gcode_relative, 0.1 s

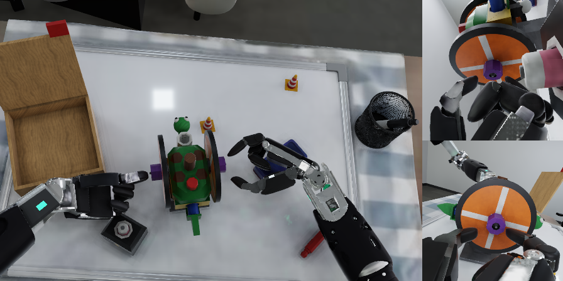R 421 -3 110, -28 96 -3, 93 28 25, 36, tips 16 16 148, -2 73 142, -6 41 89, -15 37 86, -37 37 81. L 380 151 110, 70 -71 13, 23 5 -97, 36, tips 43 16 136, 57 74 125, 45 47 85, 53 47 79, 68 35 63. Camera 133 65 881, 39 -3 -92, 12 -99 8

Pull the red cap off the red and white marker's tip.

T1 G91 G1 X-8.7 Y-14.2 Z-3.6 A-5.1 B-2.6 C1.1 S41.7
T2 G91 G1 X-8.2 Y2.5 Z8.3 A0.0 B0.0 C0.0 S42.1
